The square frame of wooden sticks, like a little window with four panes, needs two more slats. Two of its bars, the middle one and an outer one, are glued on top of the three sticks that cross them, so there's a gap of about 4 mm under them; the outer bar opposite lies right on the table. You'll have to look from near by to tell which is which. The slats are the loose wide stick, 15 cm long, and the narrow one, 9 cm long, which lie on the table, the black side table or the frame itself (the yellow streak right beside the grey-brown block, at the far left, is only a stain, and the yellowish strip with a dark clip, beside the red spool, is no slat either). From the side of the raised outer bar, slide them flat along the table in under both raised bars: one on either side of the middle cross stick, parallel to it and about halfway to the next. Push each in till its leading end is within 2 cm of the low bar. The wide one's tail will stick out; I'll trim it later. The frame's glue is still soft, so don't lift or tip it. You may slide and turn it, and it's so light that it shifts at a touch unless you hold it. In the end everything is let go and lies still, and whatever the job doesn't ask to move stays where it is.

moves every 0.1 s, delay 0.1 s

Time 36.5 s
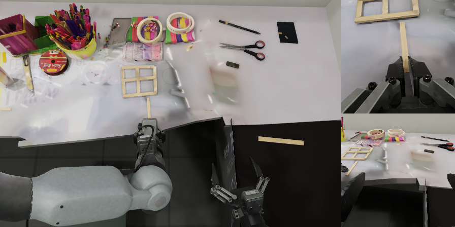C572 R546677280484526595599500516101e571652117 L491712316494568573600498509004e420612250

L500510499
L500509499
L500506503e499511496
L500505506e498510495
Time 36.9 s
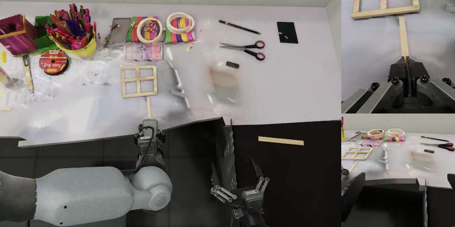C572 R546677280484526595599500516101e571652117 L492714317495568573600498508002e420614249

L498505512
L496505517
L495505519
L495505520499499501505
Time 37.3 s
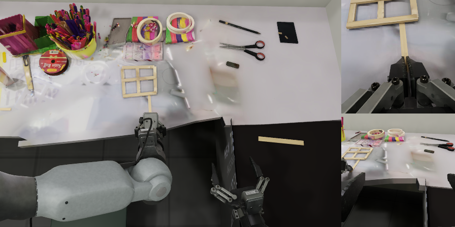C572 R546677280484526595599500516101e571652117 L492714324495568573600498508002e420616248

L495504520499499501505e501508497
L495505520e500510496
L495505519
L495505520
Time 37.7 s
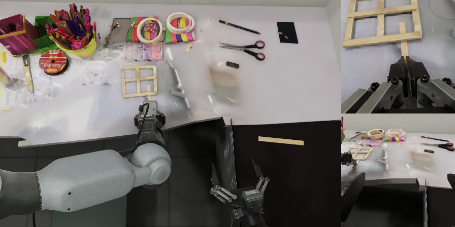C572 R546677280484526595599500516101e571652117 L491714333495568573600498509003e421618248

L496503513
L496501507
L498498503
L499495503e496503498
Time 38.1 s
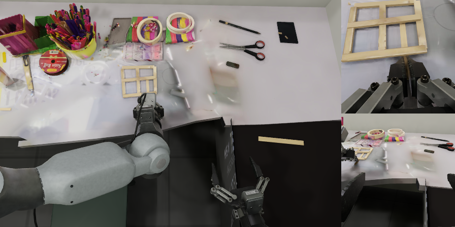C572 R546677280484526595599500516101e571652117 L490714337494568573600499509003e422618248

L500491500e493503497
L500490494
L502497487
L503502486
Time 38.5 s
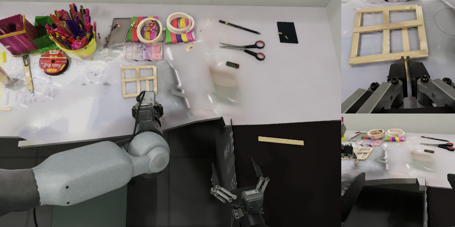C572 R546677280484526595599500516101e571652117 L489710335494568573600499510003e420618248

L503505486
L501506487
L501505490
L501505491e496508495
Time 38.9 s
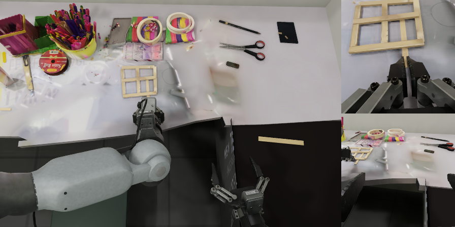C572 R546677280484526595599500516101e571652117 L490711331494568573600499510003e419619247

L501504494e497508495
L500507495
L500507498
L500508498
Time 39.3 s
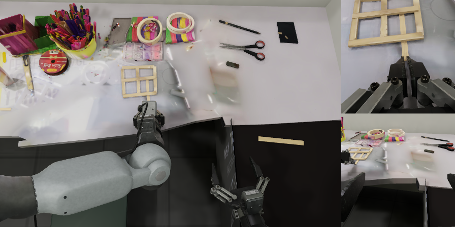C572 R546677280484526595599500516101e571652117 L490713329494568573600499509003e419621246

L500505499
L501503499
L501502499
L501502499
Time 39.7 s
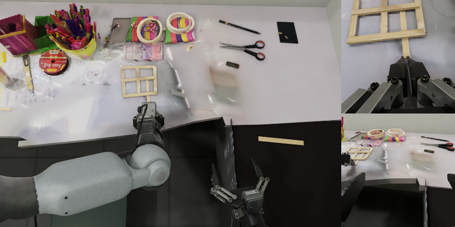C572 R546677280484526595599500516101e571652117 L490714329494569573600499509003e419622246

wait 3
L501500501
L501500502
L500500505
L500500508
L499500510
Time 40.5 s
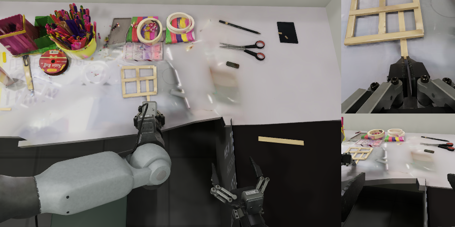C572 R546677280484526595599500516101e571652117 L491714331494568573600499509003e420622246

L498500510
L498500510
L498500509e500505498
L498500506e499505497
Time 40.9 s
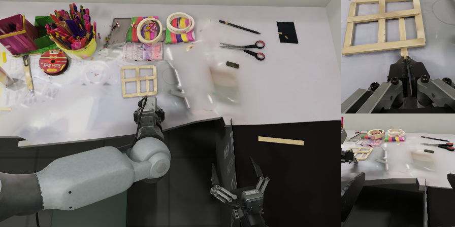C572 R546677280484526595599500516101e571652117 L490714335494568573600499509003e421622246

L498501505
L498500507
L498500507
L499500504
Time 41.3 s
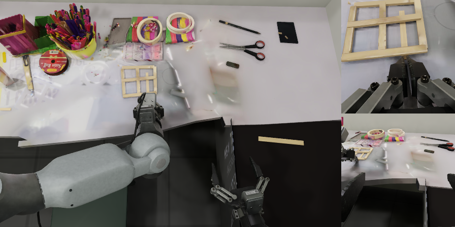C572 R546677280484526595599500516101e571652117 L490714337494568573600499509003e421623246

hold
hold
hold
R512501503496493499460 L500498496
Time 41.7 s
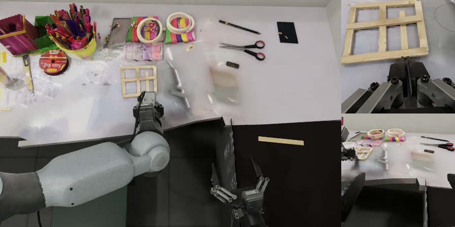C572 R546677280484526595599500516101e574652118 L490714337494568573600499509003e421622246

R523503506493487499460 L500496492
R536500511494486496460 L501485491
R535503510493485496460e557490529 L501474493
R533503510493487496471 L491472492501502499500
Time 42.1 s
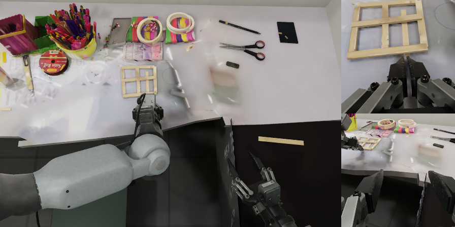C572 R554678282464536586592501538048e589649125 L489709334493569572600499510003e417621245

R530503509494489495484 L480475489501504499500e464491489
R523502507496491496495 L475482488501503500500e464494486
R523503507496491497500 L477485486501503499500
R523505507495490497500 L475487484501505499500
